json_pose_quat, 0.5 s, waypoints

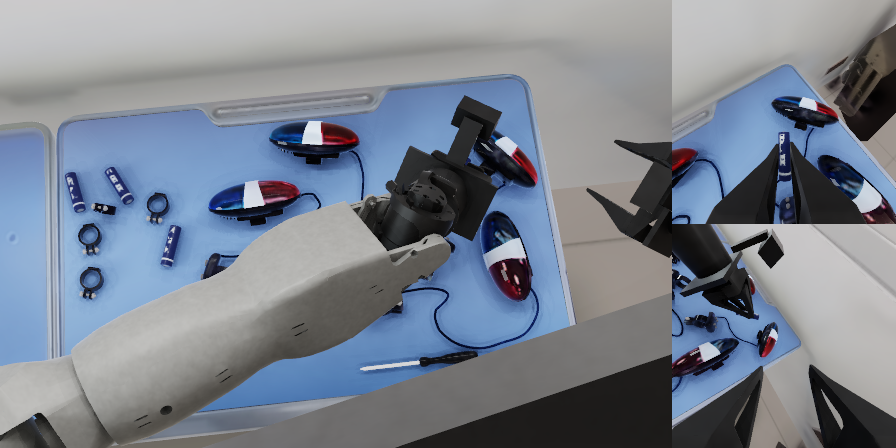R 367 -343 134, 79 39 -47, 59 -69 42, 55. L 438 -205 65, 43 -49 -76, -72 -69 4, 13. Camera 150 37 964, 29 -9 -95, -31 -95 0
{"right": {"position": [0.367, -0.343, 0.134], "rotation": [0.012, 0.761, 0.394, 0.515], "gripper": 0.055}, "left": {"position": [0.438, -0.205, 0.065], "rotation": [0.152, 0.865, -0.365, 0.310], "gripper": 0.013}}

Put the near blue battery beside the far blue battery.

{"right": {"position": [0.367, -0.343, 0.133], "rotation": [0.010, 0.760, 0.396, 0.516], "gripper": 0.056}, "left": {"position": [0.435, -0.202, 0.063], "rotation": [0.148, 0.866, -0.366, 0.307], "gripper": 0.000}}
